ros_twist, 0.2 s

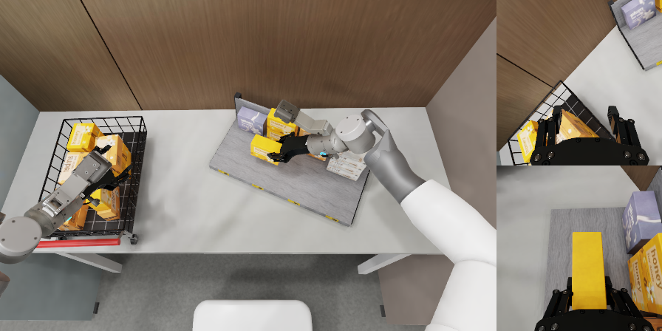R 573 -72 125, 28 66 -70, 91 -42 -2, 34. L 473 303 261, 84 -29 -46, -52 -67 -53, 59. Camera 139 -25 879, 45 3 -89, 0 -100 -3

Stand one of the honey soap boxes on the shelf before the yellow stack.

right_twist: {linear: {x: 0.010, y: -0.023, z: -0.015}, angular: {x: -0.04, y: -0.05, z: -0.05}}
right_gripper: {position: 0.000}
left_twist: {linear: {x: -0.046, y: 0.109, z: -0.045}, angular: {x: -0.59, y: 0.29, z: 0.99}}
left_gripper: {position: 0.058}
